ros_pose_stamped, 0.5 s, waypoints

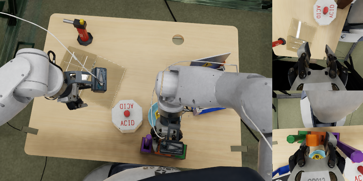R 211 -37 99, -69 1 -72, 5 100 -3, 44. L 338 229 208, 5 -35 -94, -99 -14 0, 50. Camera 125 50 1030, 29 2 -96, 8 -100 0
right_pose: {position: {x: 0.2115, y: -0.0368, z: 0.0994}, orientation: {x: -0.027, y: -0.928, z: 0.006, w: 0.371}}
right_gripper: {position: 0.0439}
left_pose: {position: {x: 0.3375, y: 0.2288, z: 0.2081}, orientation: {x: 0.742, y: -0.647, z: 0.134, w: 0.116}}
left_gripper: {position: 0.0500}

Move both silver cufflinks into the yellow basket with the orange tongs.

right_pose: {position: {x: 0.2115, y: -0.0370, z: 0.0993}, orientation: {x: -0.026, y: -0.929, z: 0.007, w: 0.369}}
right_gripper: {position: 0.0458}
left_pose: {position: {x: 0.3217, y: 0.1542, z: 0.1678}, orientation: {x: 0.729, y: -0.640, z: 0.180, w: 0.160}}
left_gripper: {position: 0.0498}
